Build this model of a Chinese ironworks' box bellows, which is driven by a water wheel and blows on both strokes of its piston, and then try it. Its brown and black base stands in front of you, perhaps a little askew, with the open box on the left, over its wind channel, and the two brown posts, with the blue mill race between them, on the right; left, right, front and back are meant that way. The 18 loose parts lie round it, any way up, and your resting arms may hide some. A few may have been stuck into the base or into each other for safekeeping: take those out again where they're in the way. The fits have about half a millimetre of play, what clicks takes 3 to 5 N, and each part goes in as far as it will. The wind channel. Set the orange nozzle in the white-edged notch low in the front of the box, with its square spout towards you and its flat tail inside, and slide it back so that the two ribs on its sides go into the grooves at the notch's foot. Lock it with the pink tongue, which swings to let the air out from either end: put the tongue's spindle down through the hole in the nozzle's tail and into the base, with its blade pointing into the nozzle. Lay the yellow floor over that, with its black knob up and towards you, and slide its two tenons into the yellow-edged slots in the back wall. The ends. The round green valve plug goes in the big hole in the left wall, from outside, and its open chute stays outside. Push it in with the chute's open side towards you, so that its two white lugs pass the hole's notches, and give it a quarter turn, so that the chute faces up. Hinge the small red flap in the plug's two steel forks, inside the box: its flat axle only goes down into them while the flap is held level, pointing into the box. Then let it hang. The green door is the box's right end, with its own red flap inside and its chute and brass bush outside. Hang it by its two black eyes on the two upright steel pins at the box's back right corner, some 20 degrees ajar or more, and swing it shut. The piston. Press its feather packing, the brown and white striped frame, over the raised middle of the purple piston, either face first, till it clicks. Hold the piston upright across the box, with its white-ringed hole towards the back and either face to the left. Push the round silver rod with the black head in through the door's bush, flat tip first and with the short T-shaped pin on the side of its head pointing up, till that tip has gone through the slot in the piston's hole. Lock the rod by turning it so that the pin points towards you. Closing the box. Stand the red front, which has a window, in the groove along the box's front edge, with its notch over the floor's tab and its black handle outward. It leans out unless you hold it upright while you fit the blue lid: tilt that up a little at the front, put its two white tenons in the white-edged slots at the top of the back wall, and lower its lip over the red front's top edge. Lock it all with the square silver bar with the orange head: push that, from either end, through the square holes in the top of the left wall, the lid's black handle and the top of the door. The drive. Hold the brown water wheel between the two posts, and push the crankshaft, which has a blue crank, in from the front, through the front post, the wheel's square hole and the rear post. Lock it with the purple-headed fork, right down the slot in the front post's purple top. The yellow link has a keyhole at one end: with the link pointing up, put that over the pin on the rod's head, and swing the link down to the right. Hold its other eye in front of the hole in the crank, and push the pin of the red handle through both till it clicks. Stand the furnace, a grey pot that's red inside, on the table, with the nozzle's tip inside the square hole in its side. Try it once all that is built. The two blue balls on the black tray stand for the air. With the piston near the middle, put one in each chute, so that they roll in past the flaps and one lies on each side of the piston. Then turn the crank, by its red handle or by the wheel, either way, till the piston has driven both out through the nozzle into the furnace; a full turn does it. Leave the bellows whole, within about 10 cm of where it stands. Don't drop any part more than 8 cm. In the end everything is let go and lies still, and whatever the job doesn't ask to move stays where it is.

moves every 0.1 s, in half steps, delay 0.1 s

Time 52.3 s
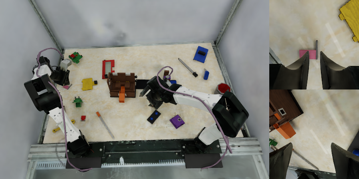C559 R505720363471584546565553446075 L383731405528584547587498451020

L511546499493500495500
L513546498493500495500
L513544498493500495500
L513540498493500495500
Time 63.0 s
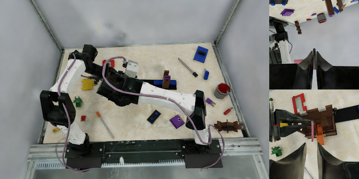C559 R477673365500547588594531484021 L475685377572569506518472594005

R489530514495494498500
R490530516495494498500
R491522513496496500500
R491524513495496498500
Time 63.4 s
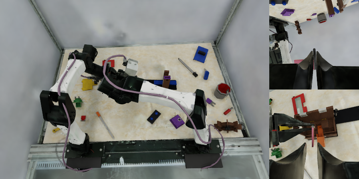C559 R476674368499547588594531484021 L475685377572569506518473594005

R490526512496494497500
R492528511496494497500
R492528511496494497500
R491524509495496498500
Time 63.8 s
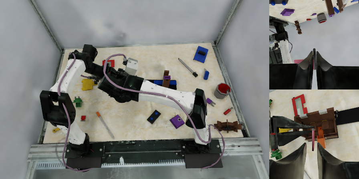C559 R476676369499547588594530485021 L475685377572569506518472594005

R493516508496496500500
R492516506496496500500
R491516504496496500500
R491516504497496499500
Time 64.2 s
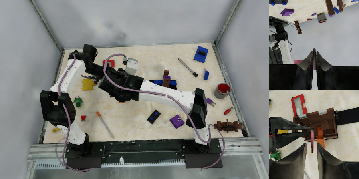C559 R476676370499547588594531485021 L475685377572569506518472594005

R490516503497496499500
R492516502497496499479
R494518501496496497479
R496516500496496497489
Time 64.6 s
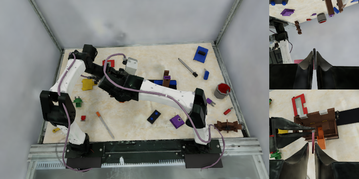C559 R476677370499548588595529485003 L474685378571570507518472594005

R491508500 L504498498
R493508499 L505496497
R493506499 L505494497
R495504498 L504494498
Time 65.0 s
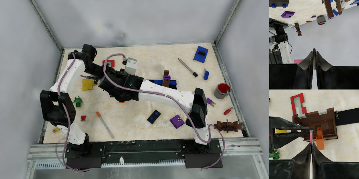C559 R476677370499548588595529486003 L473686378570571507518473595005

R494504496 L505494497
R494504496 L505494497
R495504498 L505494497
R495504498 L505494497
R495502498 L505494497
R496502497 L505494497
R496502497 L505494497
R497502499 L504494498
L504494498
L504494498
R497502499 L504494498
R497502499 L504494498
L504494498
L504494498
L504494498
L504494498498500496530
L504494498498500496530
L502498499499500498525
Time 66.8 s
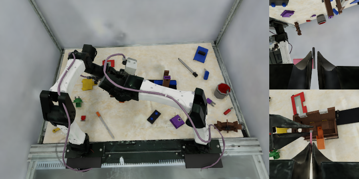C559 R475678370497549587595530487003 L474685379571570508517471594031

L501498493
L502500490
L502500490
L501500493
L487486491
L471470490
L459458489
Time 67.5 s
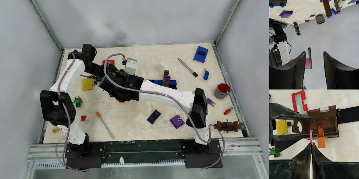C559 R474677369495549587594531487003 L473685379571570508517472594033

R506504504 L452452488
R512512501498502492498 L465466488
R513512500497502490498 L469498495499500507500
R514510502500504491498 L467528505501496515500
